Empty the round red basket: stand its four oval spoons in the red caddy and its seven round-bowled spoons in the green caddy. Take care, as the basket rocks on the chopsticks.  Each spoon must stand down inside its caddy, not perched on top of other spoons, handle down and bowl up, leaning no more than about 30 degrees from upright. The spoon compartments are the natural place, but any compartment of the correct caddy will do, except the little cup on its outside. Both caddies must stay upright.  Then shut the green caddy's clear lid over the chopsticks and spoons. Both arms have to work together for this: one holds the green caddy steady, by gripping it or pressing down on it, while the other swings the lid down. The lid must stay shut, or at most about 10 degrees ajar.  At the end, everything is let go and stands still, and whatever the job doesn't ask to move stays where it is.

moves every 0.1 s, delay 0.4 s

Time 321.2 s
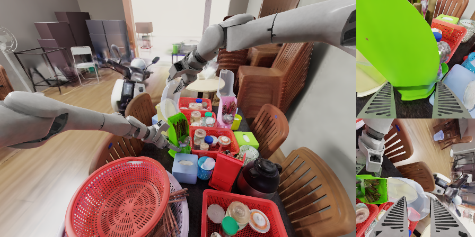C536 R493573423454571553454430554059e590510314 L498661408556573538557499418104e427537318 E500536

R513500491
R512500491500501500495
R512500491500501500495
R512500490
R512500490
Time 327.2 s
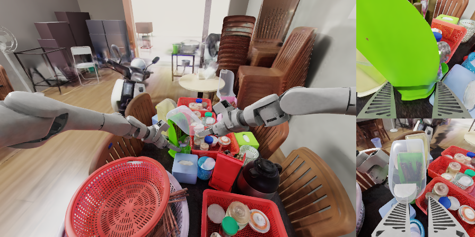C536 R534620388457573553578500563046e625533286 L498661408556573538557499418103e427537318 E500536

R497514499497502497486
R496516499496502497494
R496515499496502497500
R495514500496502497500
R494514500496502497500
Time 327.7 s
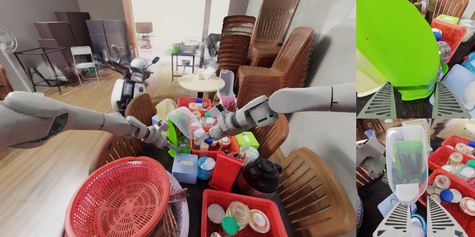C536 R533627386463579549580500559035e621532292 L498661408556573538557499418103e427537318 E500536

R495512500497502498500
R494511501498502499487
R493511502499502499487
R492512504500502499493
R492512505499502500500
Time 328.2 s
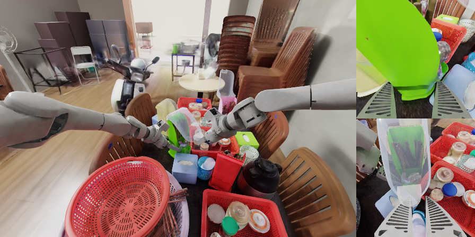C536 R532635386469584545583500556032e616533298 L498661408556573538557499418103e427537318 E500536

R491512504499502500500
R490511504499502500500
R490511504500502500500
R490510506500502500494
R489510507500501501494
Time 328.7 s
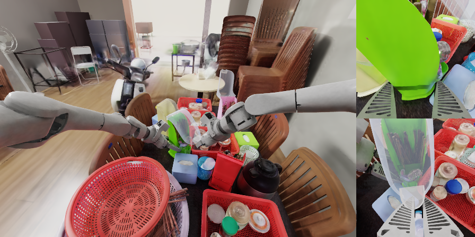C536 R530642386473586543585500553018e611536303 L498661408556573538557500418102e427537318 E500536

R489510508
R489510508
R489509508
R488509508
R489507507
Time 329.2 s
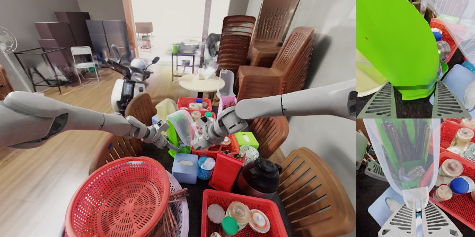C536 R527648388475587542586500551012e607539305 L497661408556573538557500418102e427537318 E500536

R494505503
R498504499
R501497496
R502490494
R504486495
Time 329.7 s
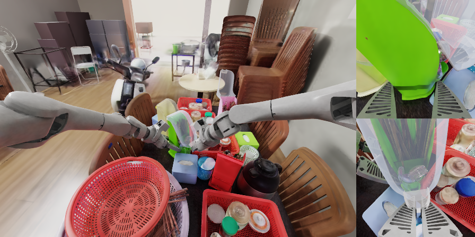C536 R524654390475587543586500551012e603542307 L497661408556573538557500418102e427537318 E500536

R506486494
R506486493
R506486494
R505486494
R505486494
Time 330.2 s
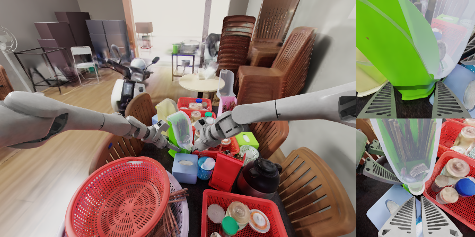C536 R524651388474586543586501551012e605541306 L497661408556573538557500418102e427537318 E500536

R504491496
R503496498
R502499499
hold
hold
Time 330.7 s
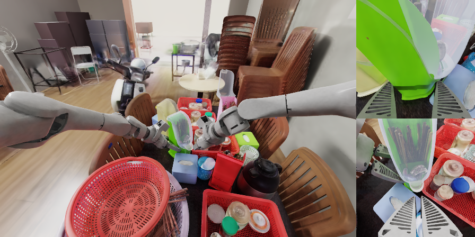C536 R526645385474586543586501551012e609538304 L498661408556573538557500418102e427537318 E500536

R501497498 L500500500500500500518
R501494498 L500500500500500500518
R502491498500501500512 L499500501500500500511
R502489498500501500512 L499500501
R501489499500500500519 L496496499
